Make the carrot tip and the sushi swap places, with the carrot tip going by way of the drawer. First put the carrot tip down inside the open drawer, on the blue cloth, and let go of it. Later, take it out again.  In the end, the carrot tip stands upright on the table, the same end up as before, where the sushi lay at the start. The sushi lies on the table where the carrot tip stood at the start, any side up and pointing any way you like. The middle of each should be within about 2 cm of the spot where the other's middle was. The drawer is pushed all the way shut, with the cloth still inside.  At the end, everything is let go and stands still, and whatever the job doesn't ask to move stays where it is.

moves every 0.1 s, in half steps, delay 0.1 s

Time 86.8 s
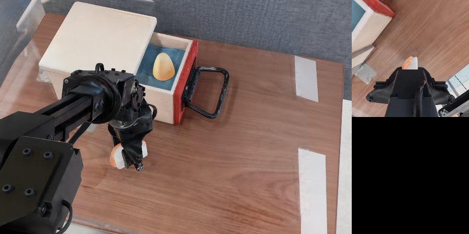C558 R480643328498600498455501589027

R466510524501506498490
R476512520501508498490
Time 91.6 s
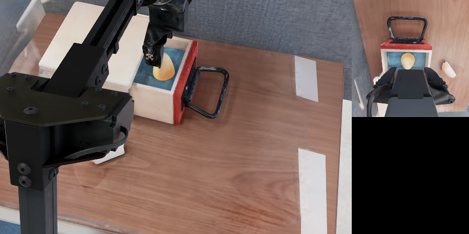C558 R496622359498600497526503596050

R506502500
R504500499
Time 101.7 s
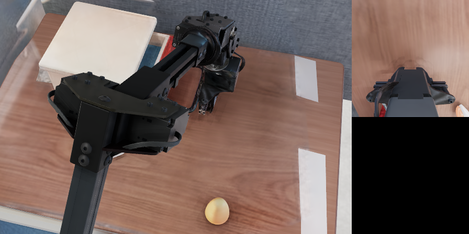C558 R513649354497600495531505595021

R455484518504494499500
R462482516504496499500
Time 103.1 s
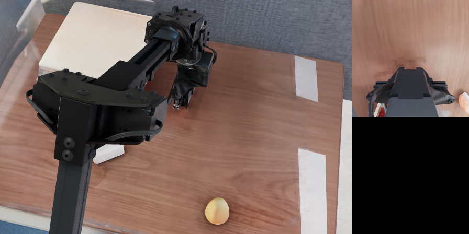C558 R505649356497600495531506595021

R487486509
R488492507
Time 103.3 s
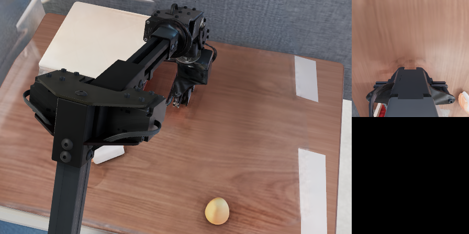C558 R505648356498600496530505595021

R490496505
R491496504
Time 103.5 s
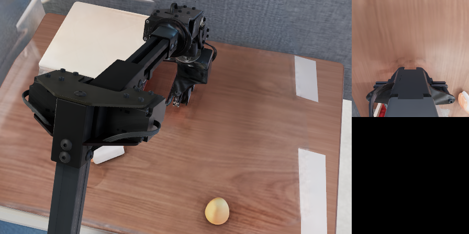C558 R505648356498600496530505595021

R493496504
R493496504
R518488497502498501530
R541482489502498501530
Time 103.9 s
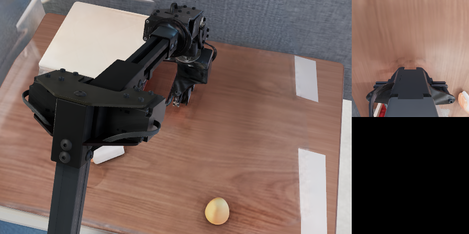C558 R505647357498600496530504595026

R550460485500502500518
R560444480498506499500
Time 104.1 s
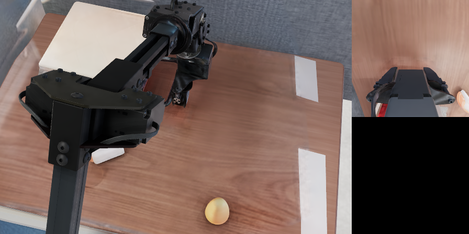C558 R505645356497600497527504596048

R563438483501506496500
R558442486503508497500
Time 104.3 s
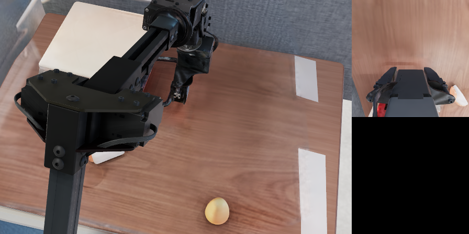C558 R505640356496600496525505597049

R554468484501508498500
R546490486501508498500
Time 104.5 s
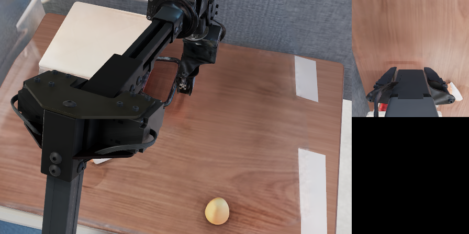C558 R508634356497600497525503597049

R537502486499508498500
R535502487499506498500
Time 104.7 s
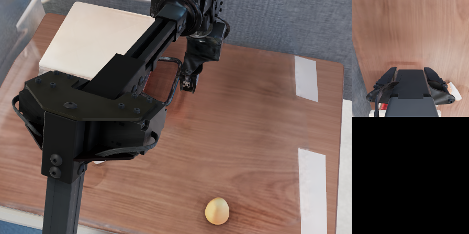C558 R508634356497600497525503597049

R537502488499506498500
R537502488499508498500
R530502490499506498500
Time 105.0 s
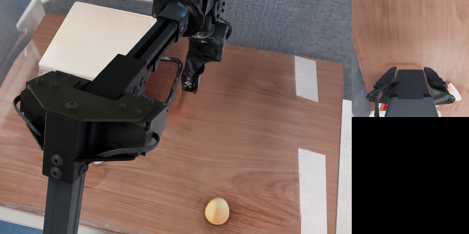C558 R510634355497600498527503596049

R516504494
R507502498
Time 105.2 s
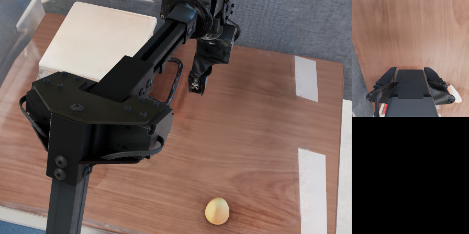C558 R512633355497600498528503596049

hold
R502504499
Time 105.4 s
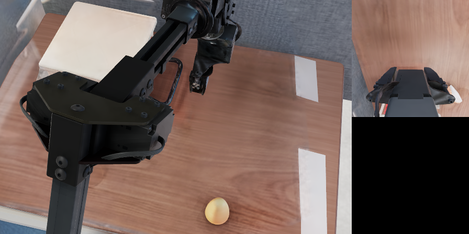C558 R512633355497600498528503596049

R501504498
hold
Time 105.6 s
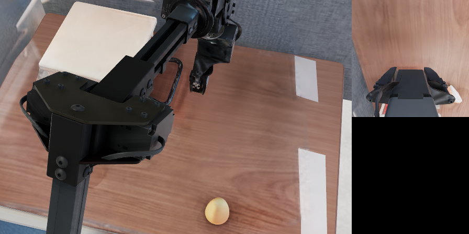C558 R512633355497600498528503596049

hold
hold
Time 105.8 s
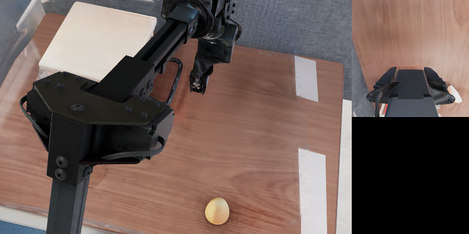C558 R512633355497600498528503596049

hold
hold
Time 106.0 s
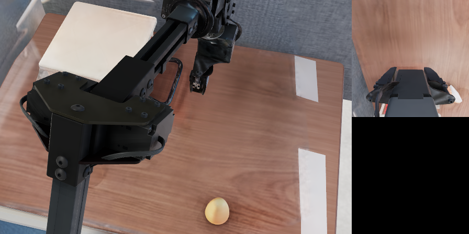C558 R512633355497600498528503596049

hold
hold
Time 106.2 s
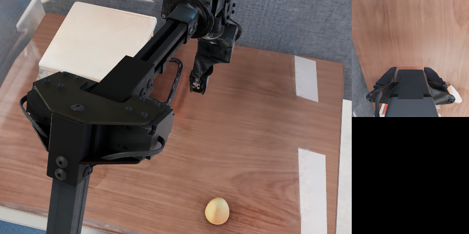C558 R512633355497600498528503596049

hold
hold
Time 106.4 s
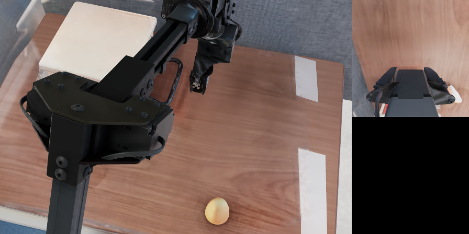C558 R512633355497600498528503596049

hold
hold
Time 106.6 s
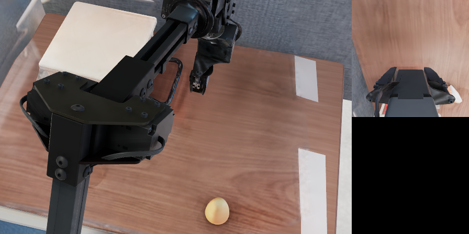C558 R512633355497600498528503596049

done
